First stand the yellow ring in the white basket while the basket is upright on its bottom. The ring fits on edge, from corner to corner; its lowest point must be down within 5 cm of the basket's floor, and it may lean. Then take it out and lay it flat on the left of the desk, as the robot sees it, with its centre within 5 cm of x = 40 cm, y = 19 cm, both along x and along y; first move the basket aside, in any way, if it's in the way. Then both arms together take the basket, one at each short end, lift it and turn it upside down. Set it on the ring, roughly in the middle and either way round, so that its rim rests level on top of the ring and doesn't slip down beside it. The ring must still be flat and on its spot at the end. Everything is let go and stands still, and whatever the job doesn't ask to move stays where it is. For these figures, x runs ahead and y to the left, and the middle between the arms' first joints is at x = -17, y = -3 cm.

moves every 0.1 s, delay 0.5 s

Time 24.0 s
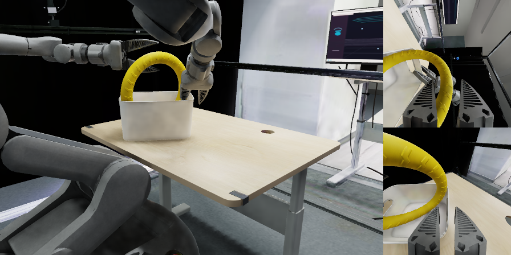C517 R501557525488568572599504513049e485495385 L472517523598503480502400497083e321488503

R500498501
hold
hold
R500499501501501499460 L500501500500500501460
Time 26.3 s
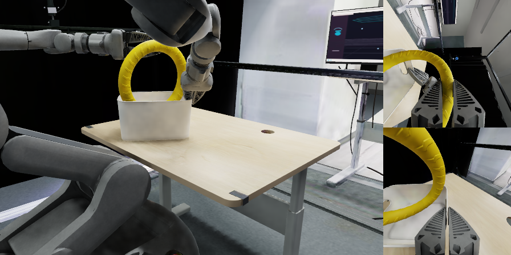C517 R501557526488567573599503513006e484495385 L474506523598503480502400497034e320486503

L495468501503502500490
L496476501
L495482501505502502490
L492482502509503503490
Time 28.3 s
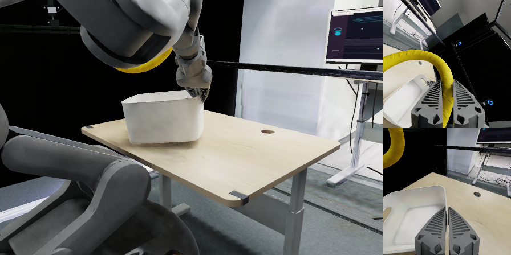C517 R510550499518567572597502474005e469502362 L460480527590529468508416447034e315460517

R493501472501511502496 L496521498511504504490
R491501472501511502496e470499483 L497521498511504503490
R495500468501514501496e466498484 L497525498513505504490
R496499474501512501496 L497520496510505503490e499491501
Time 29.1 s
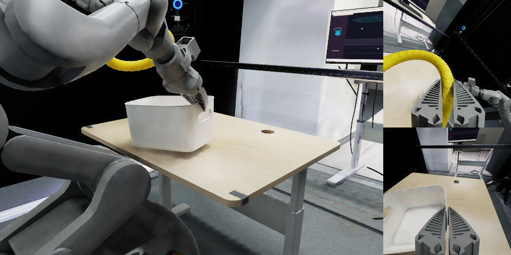C517 R511551472542567561581502442005e443506349 L457495526582548470508438422034e315453518

R500502470501514500496 L501533495510504503490
R498502473501512501496e461493500 L501530494509504503490
R497502486501506501496e472497506 L502528496509503502490
R498501497 L503533496510503502490e504514500
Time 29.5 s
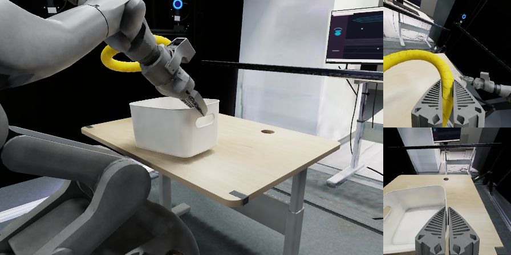C517 R510552459553568552568503427005e428505344 L456506524577557473504453412033e315451519

R498501501 L503536494509504503490e505517500
R499501502 L504534494509504502490
R499502502e493501505 L504532496510504502490
R499502501e492501506 L505533495509503502490
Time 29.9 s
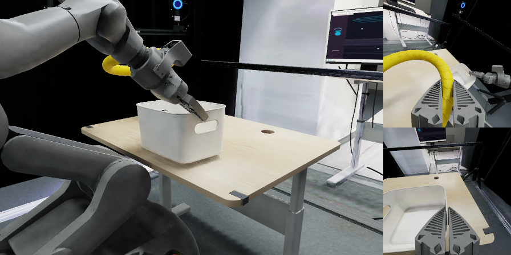C517 R511553450560567543557503418005e418503343 L456518523574564477501465406033e316453519

R498501501 L504519498506502501490e505513499
R499501501 L505518499506502500490e505514499
R499501501 L504529497507503501490
R500502501 L504536494508503502490
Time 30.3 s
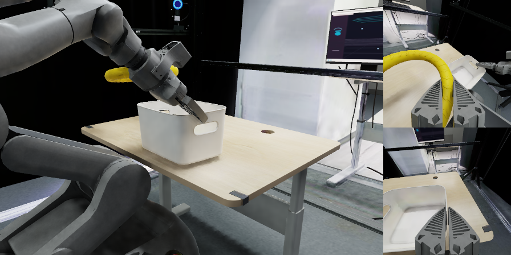C517 R511554450560567544556503417005e415503344 L456533520569570482497477403033e318458519

L505518499506501500490
R500501500 L505518499505501500490
R500501500e495500504 L504529500506502501490
R500502500e495500504 L504535498506502501490
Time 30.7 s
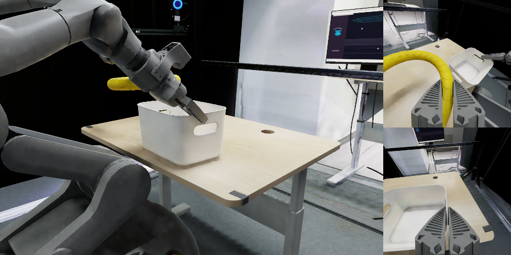C517 R510555450560567544556503417005e413503345 L457545518567573485493486401033e320462520

R499502500 L505518503504501500490
R500502500 L504520502
R500503500 L503529503503500500490
R500503500 L502534500
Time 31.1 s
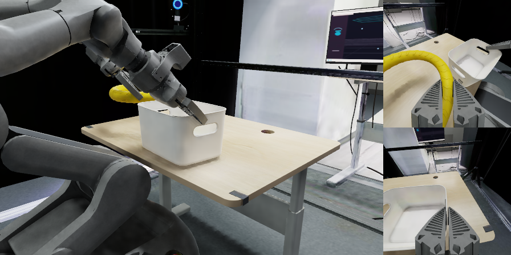C517 R510555450560567544557503418005e413503345 L457556516565575489490494401033e322466520

L503521502502500500490
L503517503
R499502500 L503517503
R499502500 L502517502
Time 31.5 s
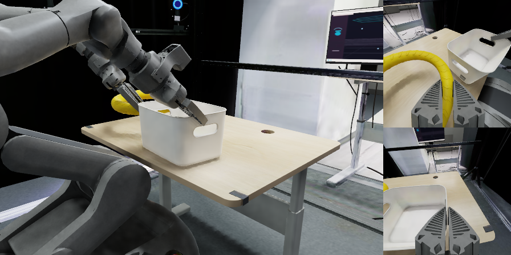C517 R510556450560567544556504418005e412503346 L458565516564576491489497401033e325470519

R499502500 L502513503
L501511502e501509495
L501509502e501508495
R500501500 L501508501
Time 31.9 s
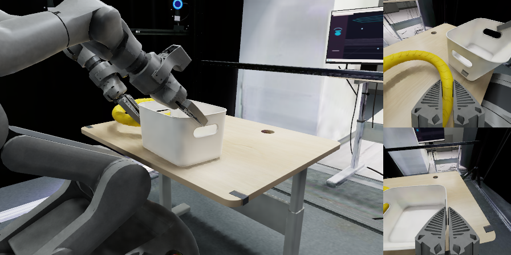C517 R510556450560567544556504417005e412503346 L459576516564577492489499401033e327475518

L501507501
R500501500 L500507501
L501506502
L501506502
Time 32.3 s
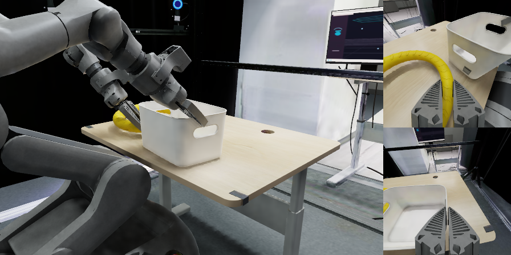C517 R510556450560567544556504417005e412502346 L459580516564577492489499401033e328477517

L501504501
L501502501
hold
hold
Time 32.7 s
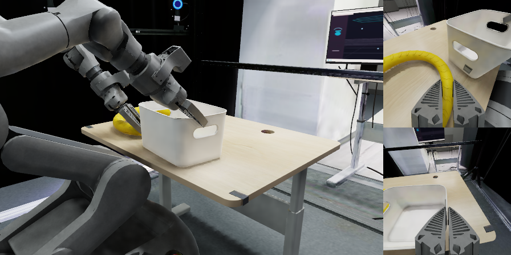C517 R510556450560567544556504418005e412502346 L459583516564577492489499401033e329479516

hold
hold
hold
hold
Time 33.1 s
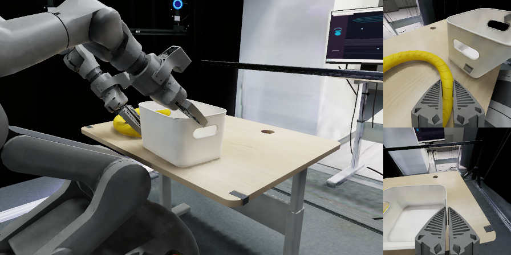C517 R510557450560567544557504418005e412502346 L459583516564577492489499401033e329479516

R500500500500500500540 L500500501501500500529
R500500500500500500540 L500500501501500500529
R500499501500500500534 L500500500500500500527
R500499501500500500510 L500500498500501500506
R501498501
R501498501
R501498501
R501498501
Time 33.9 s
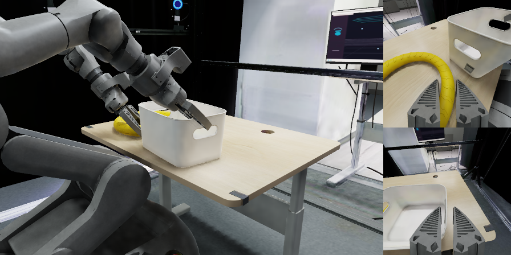C517 R510557450559568544557503418045e412502346 L459584517564577493489500401059e329479516

R501498501
hold
R496480497500499499500 L495482500
R492459493 L490465501501500499500
R490458492499497496500 L487466502503502499500
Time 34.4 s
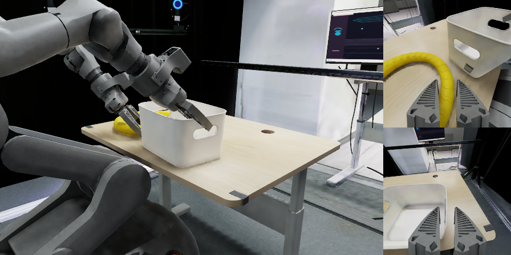C517 R510557450560567544557503418047e412502346 L459584516564577493489500401060e329479516

R492466493498495494500 L486476498505504499500
R497480492497492491500e506486470 L491483498507505496500
R501488493496490488500 L495487497509506494500
R501496494496489486500 L496493497510507494500
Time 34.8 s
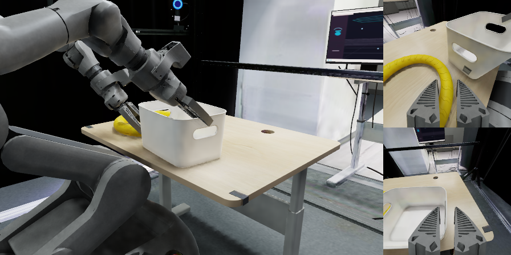C517 R509549449560567544557503418047e412502345 L459575517565575493489501401060e327476517

R500500496496488486500 L498494497511508494500
R498504495495487486500 L500496496511508493500e490498493
R499504495495487486500 L500498495511508493500e490502492
R500503495495487486500 L499499495511507493500
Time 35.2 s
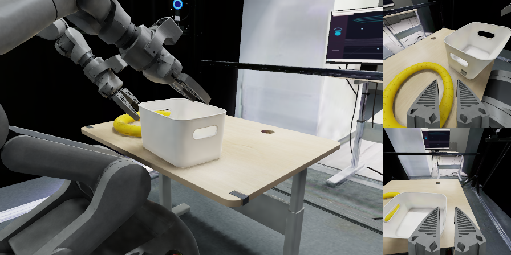C517 R509538446564560548564493424047e414497336 L456567517569572496482512402060e321468517

R500503495495487486500 L500498497511507493500
R500503495495487486500 L499499496511508493500
R500504495496487486500 L500499498512508493500
R500504496496487486500 L500499498512508493500e494506492
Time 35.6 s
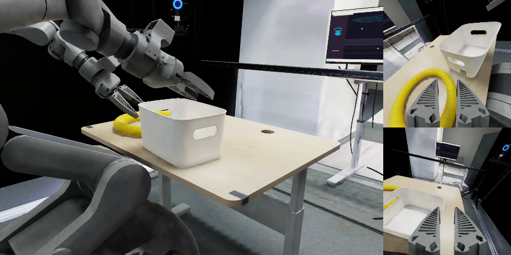C517 R510536445567550555571477434047e420487322 L456565516575566499474528408060e318465516

R500504495495487486500 L500498498511508493500e494508491
R500503495495487485500 L500498497510507493500
R499503496496487486500 L501497498511507492500
R500503496496487486500 L501497498511508492500
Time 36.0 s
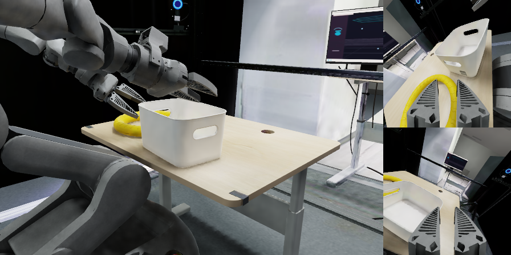C517 R512535444566538565575456450047e428476312 L457563514582557500467548419060e315466514

R501502495495487485500 L501497499511508492500
R502502495495487485500 L502496501512507492500
R501502495496487486500 L502496500512507493500
R501502495496488486500 L503495500512508493500
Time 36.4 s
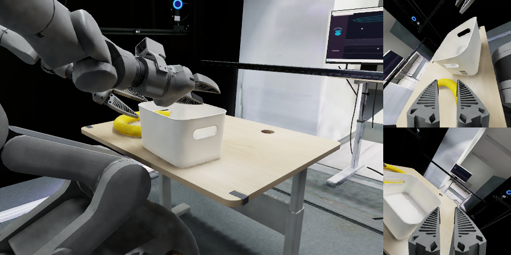C517 R513535443562529573572441463047e434470309 L458561513587549499464563431060e314468513

R501503496496488486500 L503495500512508492500e503510497
R501504496496487485500 L503495501511507492500e504511497
R501504497496487485500 L503495500511507492500
R500508498496488485500e515505507 L503495500511508492500
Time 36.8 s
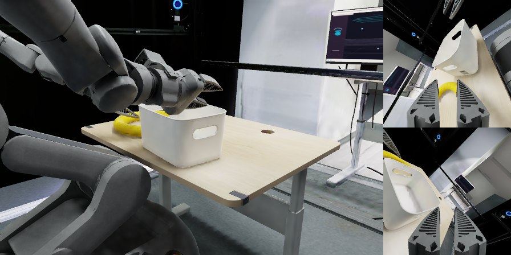C517 R515535441552520583561423481047e442466308 L458560512592539496465578449060e315470512

R498511499496488485500e514509508 L503495501511508492500
R498514500496487485500 L504494501512507492500
R498516501496487485500 L504494501512507492500
R499516501497488485500 L503494500511507492500
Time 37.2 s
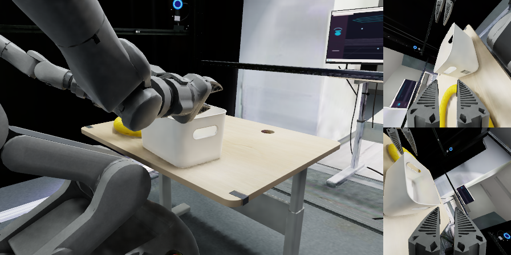C517 R515535440543516589548413492047e447465309 L459558511595531491468588465060e317473512

R499516501497488484500e508520513 L504494501511507492500
R501514502497489485500e505520513 L505495500510507493500
R501512501498491488500 L506496501509505494500
R500510501498493491500 L506496502507504495500
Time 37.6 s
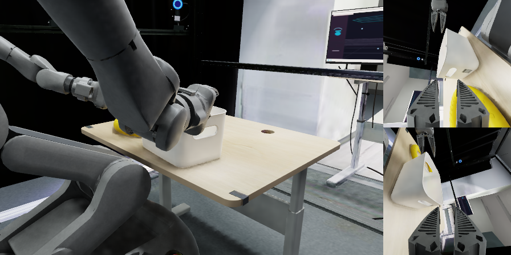C517 R513542439528514595527404506047e453469313 L460557509596522484476596487060e320476513

R501505501499496495500 L504498502504502497500
R500505500499496496500 L505498502502501498500
R498507499499496495500e498509505 L504499500502501498500
R499507499499496495500e497510505 L505498500503502498500
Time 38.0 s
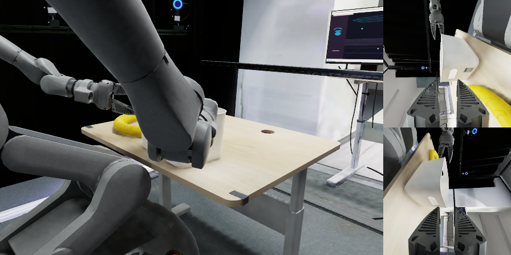C517 R511548439516513598506401512047e457474317 L461555508596516476485599503060e324478514

R499506500499497496500 L505499500503502498500
R499506500498496496500 L505498500502501498500
R498507499498496496500 L505499500502501498500
R499505499499497496500 L504499500
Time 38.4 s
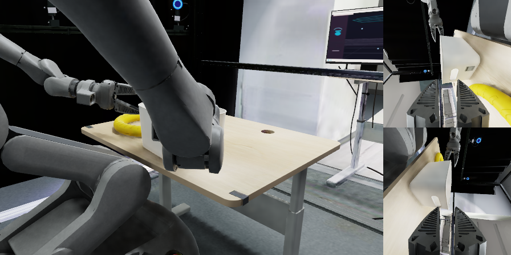C517 R511551439511514598497401514047e458477319 L462555508596514474488599508060e326479514

R499504499e497506503 L503499502
R501502499e496505502 L501499502
R500502499
R499503499
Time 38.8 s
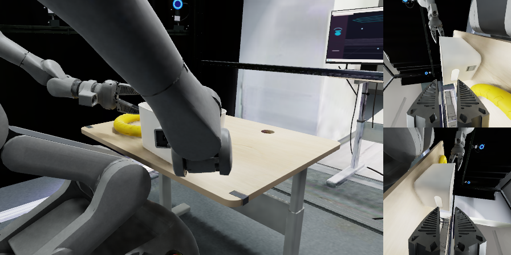C517 R511552439507514599491402515047e458480321 L464554507595513472490599512060e328480514

R499503499
R499503499
R499502499
hold
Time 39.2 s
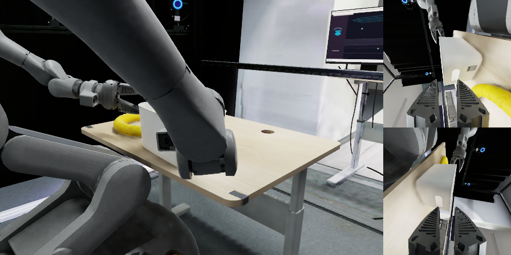C517 R511552439506514599489402514047e458481322 L465554507595512472491599513060e329481515

hold
hold
R500502515 L511502496500500500490
R501504527 L519504492500500500490
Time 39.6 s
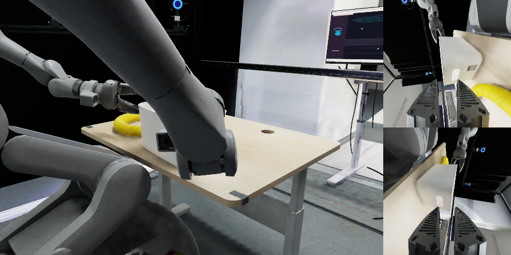C517 R511553439506515599489402515047e458481322 L465554507595512472491599513060e329481515

R501500531 L522503490500500500493
R502497520 L514501494
R501498517 L511501496
R500500517 L511502496
R501499517 L512501497
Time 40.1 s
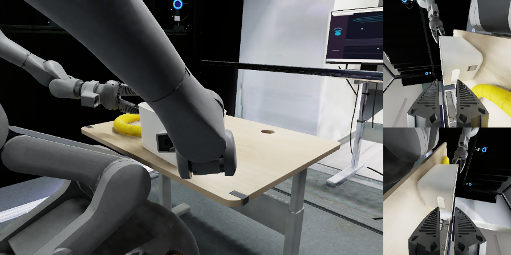C517 R511555442506516599489402516047e458482323 L467555506595512472491599512053e330482514

R501499514 L510501497
R500499511 L508501497
R500500509 L506502498
R500500508 L505502499
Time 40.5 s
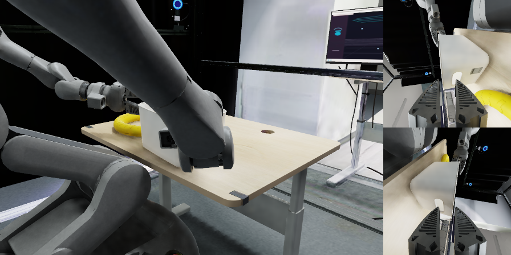C517 R511556450506515599489402516047e458486327 L472555504595512472491599512049e333485513

R500499507 L505502498
R500500506 L505501498
R500500506e497506505 L505501498
R500500505 L504501499
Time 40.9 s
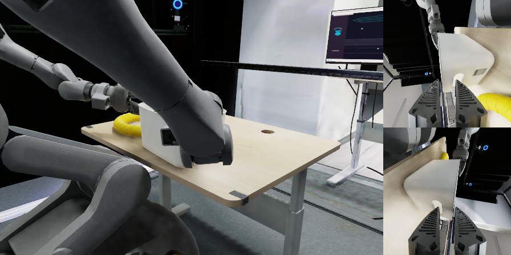C517 R511556455506515599489402516047e458489329 L476556503595512472491599512049e335486513

R501499503 L502501499
hold
hold
hold
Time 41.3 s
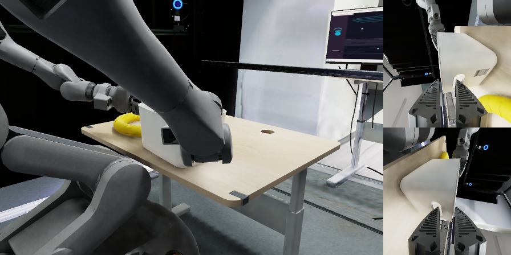C517 R511556457506515599489402516047e458490330 L478556502595512472491599512049e336487513

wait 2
R500500500501500500495 L500500499500501500495
R500500500501500500495 L500500500500501500495
R499500501500500500494 L500500500500500500494
R499500500500500500494 L500500499500500500494
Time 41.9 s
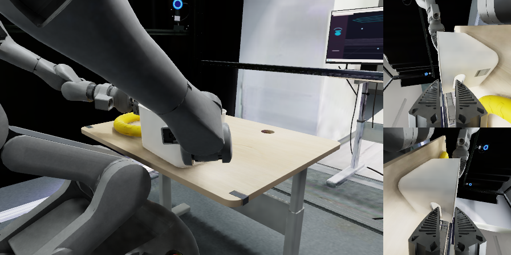C517 R511556458506515599489402515047e458491331 L478556502595512472491599512049e336487513

R500500500500500500495 L500500499500500500494
R500501499500500500494 L500500500500500500494
R500501499500500500495 L500500500500500500494
R500500499500500500495 L500500501500500500495
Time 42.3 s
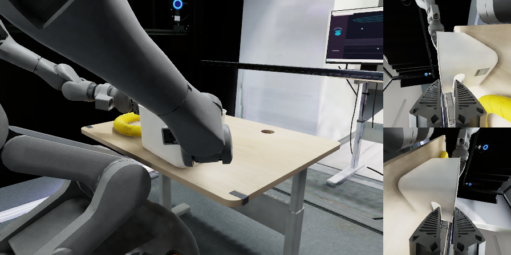C517 R511556458506514599489402515041e458491331 L478556503595512472491599513043e337487513

R500500499500500500507 L500501501500500500495
L500501501500500500507
hold
hold
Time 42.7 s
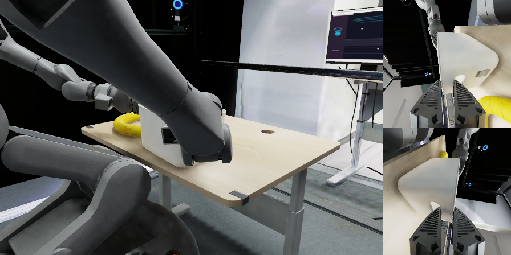C517 R511556458506514599489402515038e458491331 L479556502595512472491599513038e337487513

hold
R497482506500496501500 L495482504500502501500
R493463512501492502500 L490463508499504501500
R491452517502492504500 L487453513496502501500
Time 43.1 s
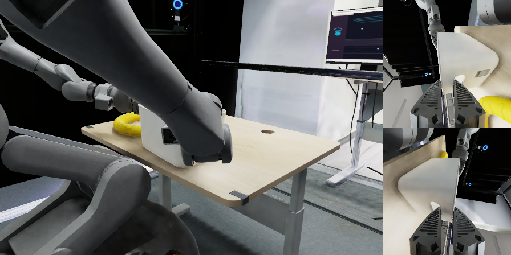C517 R511556458506514599489402515038e458491331 L479556502595512472491599513038e337487513

R489455517501493507500 L485457513494500502500
R490467514498496513500 L486470510490499505500
R493477511496498517500 L489480508486498509500
R493483509494499519500 L492486506484498511500
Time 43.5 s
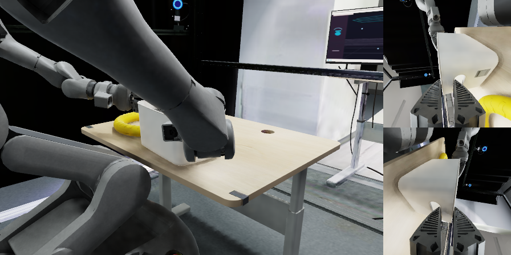C517 R510550460501514599489402514038e460489330 L477549503594513469491599512038e334483515

R494483509494499518500 L492487505484498511500
R494482510493499517500 L492487505485498511500
R493481511493499517500 L491486505485498512500
R492482511492498517500e512492503 L491487505486499512500
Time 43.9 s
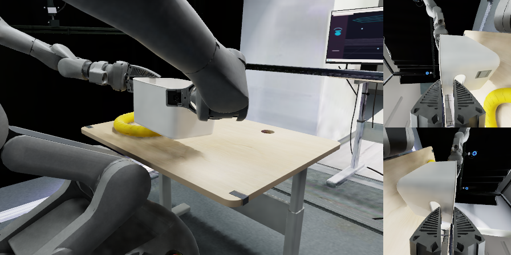C517 R507537465493516598506402516039e467483329 L473537508594515469483599497038e328473519

R491483511492497517500e510496505 L491488505486499513500e494482503
R491482511493497517500 L491488505486499513500e494485502
R492482511493497517500 L490490504486499512500
R493483512493497516500 L490492504485499512500
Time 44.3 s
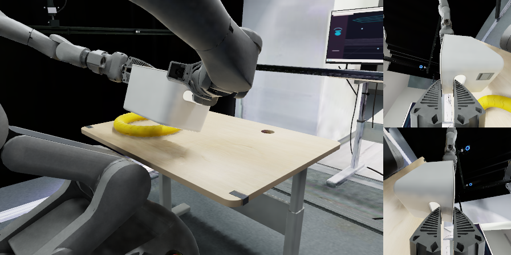C517 R505533468488525596531409527039e471478329 L470532511592523468468591474038e325466521

R495481514493497516500e507508513 L492491505485498512500
R495482514493498516500e504514515 L491492505485498512500
R494483515493499517500 L490493506485498512500e497499498
R493485515493498518500 L490495506485499511500e497505497
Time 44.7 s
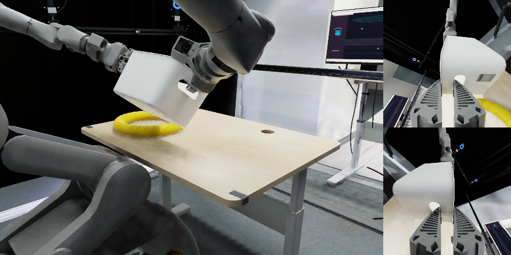C517 R501530470478533592552425540039e476476331 L466527513587533464453576456038e323459523

R494485514493498517500 L490499504483498511500
R496484515494499517500 L491497505483497510500
R496485515495500518500e504516521 L492496505483497510500
R496487515495501518500e503516521 L492497505482496509500e499511497
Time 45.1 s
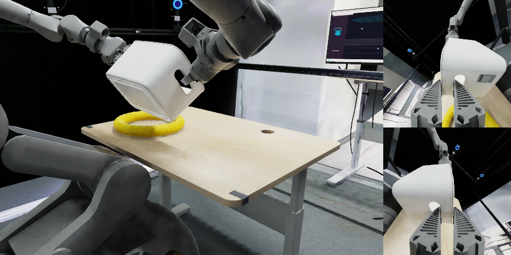C517 R498526474466538586567445550039e480477335 L462523515582539458443557441037e323454524

R496487516495502518500 L493497506482496508500e498514495
R496490514495502518500 L492500504481495508500
R496490514496502519500 L492499504481494507500
R496491515496502519507 L493498506482493506500
